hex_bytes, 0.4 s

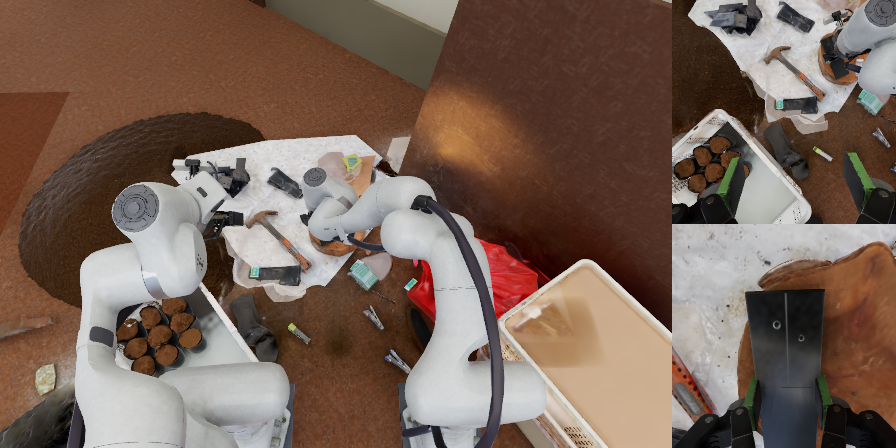R -78 1287 787, 0 99 16, 94 -5 34, 51. L -283 778 481, 2 88 48, 100 -1 -2, 88. Camera 1369, -2 86 52, 100 2 0

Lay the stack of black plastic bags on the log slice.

8028048648027FC808E5A800800800800800800000
